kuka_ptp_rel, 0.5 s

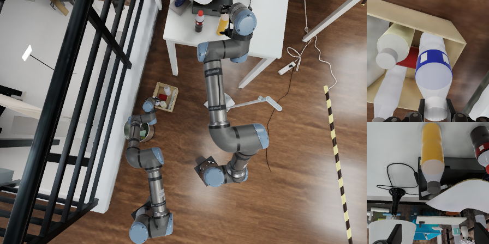R joints -118 -122 -47 -51 81 187, 696 -843 1048, 59 -48 -65, 63 77 0, 88. L joints -115 -181 -38 -24 86 189, 778 -257 256, 37 -26 -89, 58 81 1, 29. Camera 302 -260 1837, 8 -6 -99, -58 -82 0

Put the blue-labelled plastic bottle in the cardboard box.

L: PTP_REL {A1 0.03, A2 -3.35, A3 3.69, A4 -0.34, A5 -0.01, A6 0.02}
L: GRIP(0.5)
